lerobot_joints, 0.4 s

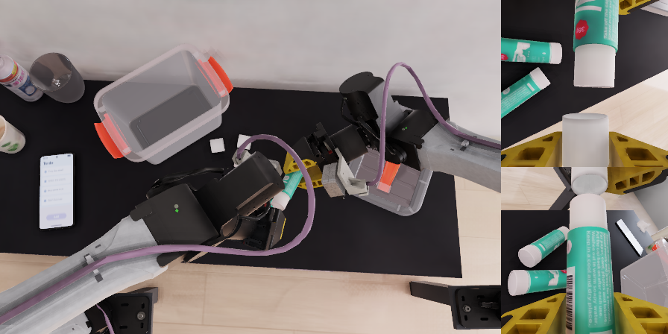R joints 41 121 77 -8 -65 -94, 250 18 122, -40 86 -33, 53 51 68, 29. L joints -58 89 70 -48 13 -43, 160 76 158, 1 -45 -89, -30 -85 43, 27. Camera 109 102 771, 23 -1 -97, -2 -100 0
{"right_j1.pos": 41.3, "right_j2.pos": 120.6, "right_j3.pos": 77.0, "right_j4.pos": -7.7, "right_j5.pos": -65.4, "right_j6.pos": -94.3, "right_grip.pos": 31, "left_j1.pos": -57.6, "left_j2.pos": 88.9, "left_j3.pos": 70.1, "left_j4.pos": -47.8, "left_j5.pos": 13.4, "left_j6.pos": -43.1, "left_grip.pos": 29}

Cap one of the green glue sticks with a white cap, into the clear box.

{"right_j1.pos": 41.3, "right_j2.pos": 120.1, "right_j3.pos": 76.8, "right_j4.pos": -8.3, "right_j5.pos": -66.0, "right_j6.pos": -93.9, "right_grip.pos": 0, "left_j1.pos": -57.5, "left_j2.pos": 88.8, "left_j3.pos": 70.9, "left_j4.pos": -47.8, "left_j5.pos": 14.7, "left_j6.pos": -42.7, "left_grip.pos": 0}
